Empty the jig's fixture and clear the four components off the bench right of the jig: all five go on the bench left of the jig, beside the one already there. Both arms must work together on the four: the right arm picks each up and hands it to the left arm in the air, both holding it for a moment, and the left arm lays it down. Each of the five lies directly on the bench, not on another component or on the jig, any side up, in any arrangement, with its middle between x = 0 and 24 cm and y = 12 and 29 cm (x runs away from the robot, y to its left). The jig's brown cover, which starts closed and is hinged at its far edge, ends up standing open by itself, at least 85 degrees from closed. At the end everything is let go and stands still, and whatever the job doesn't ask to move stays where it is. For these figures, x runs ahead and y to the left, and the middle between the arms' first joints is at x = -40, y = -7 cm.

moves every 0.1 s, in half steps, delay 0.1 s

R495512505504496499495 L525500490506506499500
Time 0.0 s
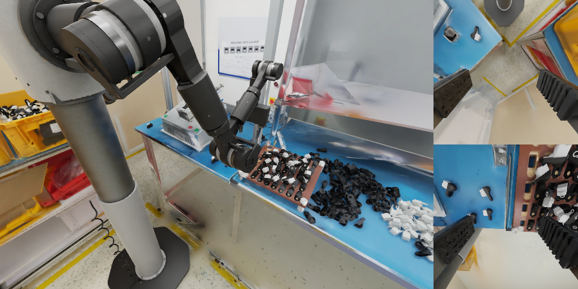C534 R535610434499600497580500441080e503589376 L345594547500600499402500482080e344586492

R491526508506492499495 L543502480510512498500
R482544513511484496488 L581504462517520495491
R475562518517478493489 L607506449523526494491e501520421
R470574513519476493483 L623508439523530494489e485524425
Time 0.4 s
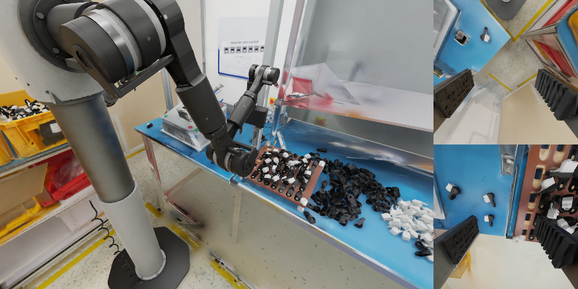C534 R533616440504600509587501451066e499593370 L363593540505599512400506495074e347588483

R467580508519476495486e462534417 L616512440524530496491
R469582499519474493483e466530406 L620510441523530494489
R474584490519474491487 L620508441524530496491e466518469
R474580480517478493485 L616510440526530496490e470514477
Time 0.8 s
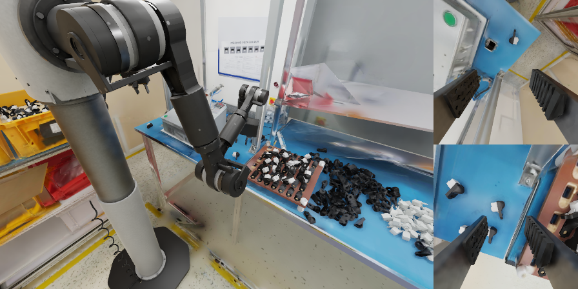C534 R527631444507596528596501470042e490599354 L389593529514595529402510517060e344591471

R478576475515478495488 L616510442526530496491
R483560474510484496491 L616512442526530496489
R490544475504492497495 L618512440524530496491e493502493
R495526481e505496469 L618510440524530498490e499498504
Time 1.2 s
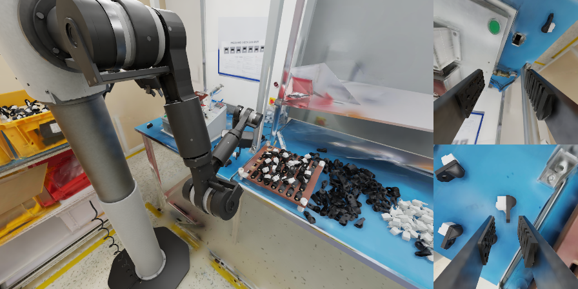C534 R523641442507592539599499484027e485601340 L416593518527586543408509539047e342592466

R498514488e513494482 L621508445528528495491
R505508491 L616508444526528496490
R503506493 L612510442524528496492
R501506494 L582510460518520497493
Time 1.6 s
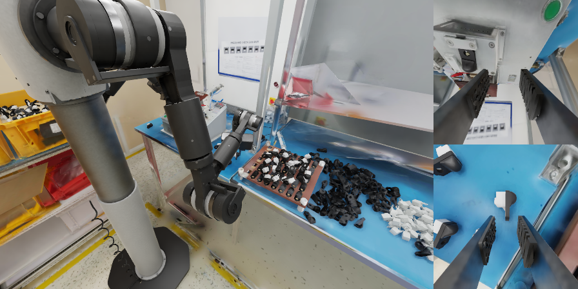C534 R523642441507592538599499485027e486601337 L441594507540575553418503558035e344590467

R501506494 L556508472512514500495
R501504496 L526506487506508501500
Re509496494 L504506497
Re509498494 L496506501
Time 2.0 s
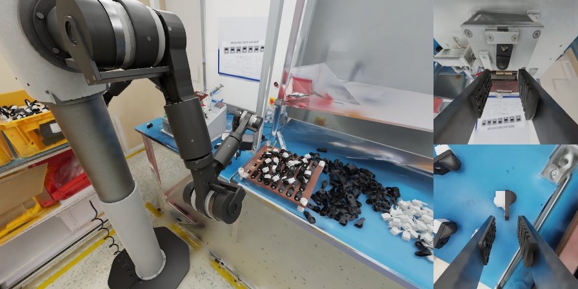C534 R523643441507592538599499484027e486601337 L449594503544572554422500563032e346588469

L496508501
L496508499
L498504498
hold
L508512509500510500500
L516522520500522500500
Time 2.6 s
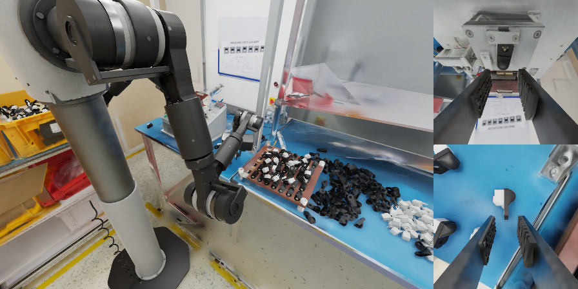C534 R523643440507592538599499484027e487600336 L451595502547572552425501566032e345589471

L512524524500518500500
L510520523500512500500
L509518517500506502500
L507516515e503502481
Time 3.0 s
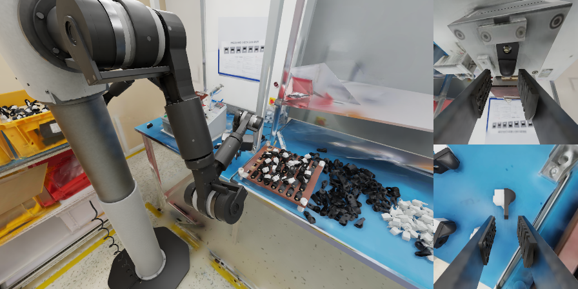C534 R523643440507592538599499484027e487600336 L453600506552572547433501574032e343590474

L510514510e504502475
L511516504
L505510503500500500469
L500502500500500500469
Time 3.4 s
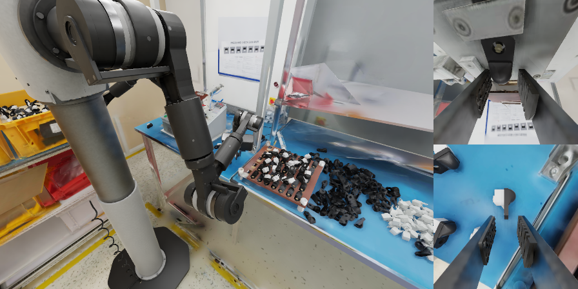C534 R523643440507592538599499484027e487600336 L455602509552571547433500574022e343590473

L500502500500500500479
L500502500500500500479
L500500500500500500479
L498494498
L497488496
L497478496
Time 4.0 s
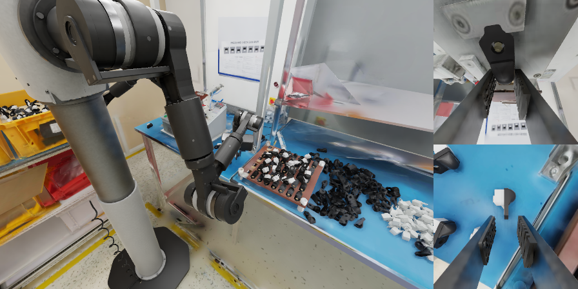C534 R523643440507592538599499484027e487600336 L455601509552572547433500574022e343590473

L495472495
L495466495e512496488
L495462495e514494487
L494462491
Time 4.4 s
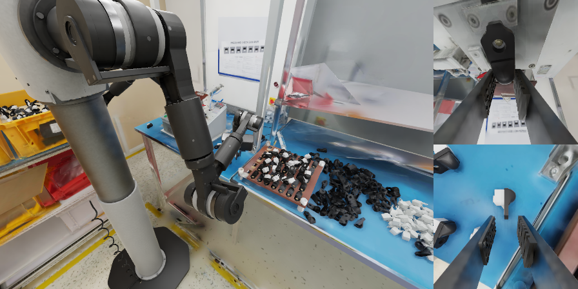C534 R523643440507592538599499484027e487600336 L453595507552572547433500574005e345589472

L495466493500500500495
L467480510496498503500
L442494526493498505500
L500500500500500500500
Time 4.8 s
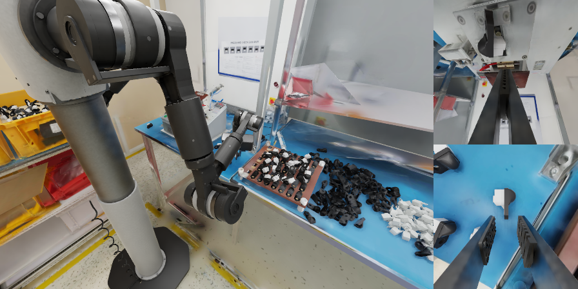C534 R523643440507592538599499484027e487600336 L447590509549574546432500573000e346589472

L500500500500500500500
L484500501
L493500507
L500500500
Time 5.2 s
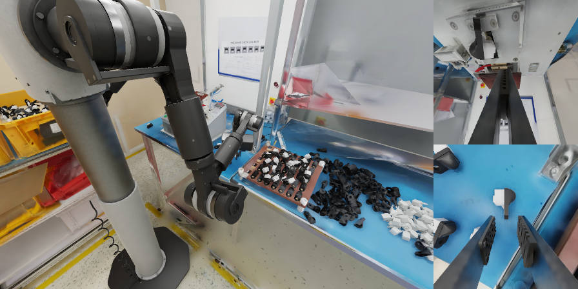C534 R523643440507592538599499484027e487600336 L447590509549575545432501573000e345589473

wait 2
L501502496502506502514
L501504492505510503508
L502510488507518507511
L503512483508524509510e490506490
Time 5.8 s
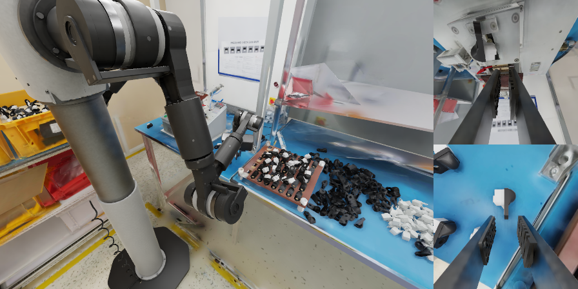C534 R523643440507592538599499484027e487600336 L447591507551575543439496579015e344590473

L503514483508526509518e491508481
L504514475508528509514
L502514477510526509517
L503514479508524509513
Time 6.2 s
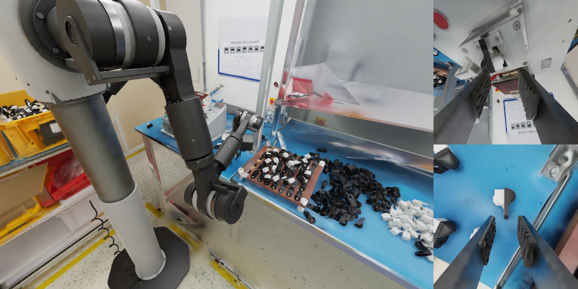C534 R523643440507592538599499484027e487600336 L448594503553575538457485589042e342591471

L503512483505516505509
L504506487502510502505
L501504494502506502500
hold
